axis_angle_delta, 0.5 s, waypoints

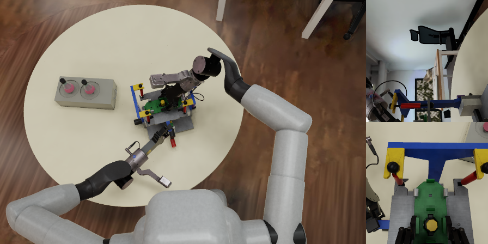R 501 40 180, -10 64 -76, 99 15 0, 44. L 403 29 147, 63 -78 0, 0 0 -100, 12. Camera 63 -4 1176, 33 -2 -94, -11 -99 -2

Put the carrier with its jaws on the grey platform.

right position: 0.0 0.1 -0.3; rotation: 0.00 0.00 -1.00 7.5; gripper: 0.0
left rotation: -0.53 -0.85 0.09 0.1; gripper: 0.0
